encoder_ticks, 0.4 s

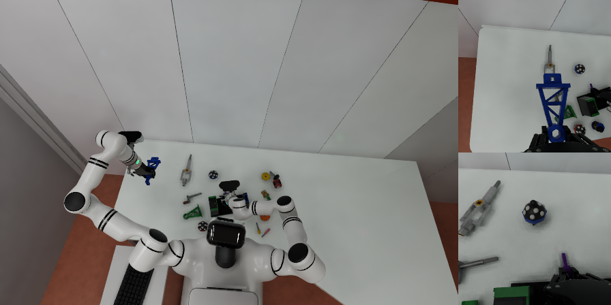R joints 68 115 16 64 27 -49 273, 398 29 19, 50 21 -84, 24 -97 -9, 11. L joints -41 -36 -74 -78 -110 96 163, 329 362 346, 10 -15 -98, 0 -99 15, 28. Camera -161 6 1423, 51 2 -86, 8 -100 3
2817,3359,2233,2779,2352,1491,5150,11,1577,1635,1208,1164,802,3144,3908,28

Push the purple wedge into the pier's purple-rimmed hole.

2852,3355,2212,2762,2396,1470,5140,0,1577,1635,1208,1164,802,3144,3908,0
